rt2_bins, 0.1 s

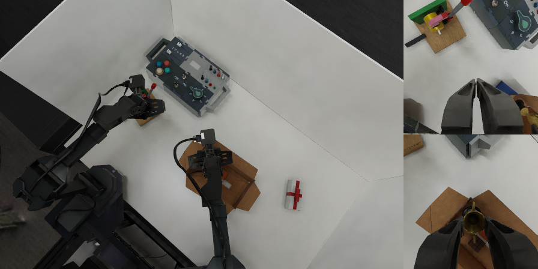R 356 45 212, 32 33 -89, 73 -68 1, 27. L 331 295 253, 26 0 -97, 68 -71 18, 0. Camera 205 -39 1269, 17 13 -98, 64 -77 1

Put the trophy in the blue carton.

0 127 128 120 128 128 128 191 128 128 128 128 128 128 253
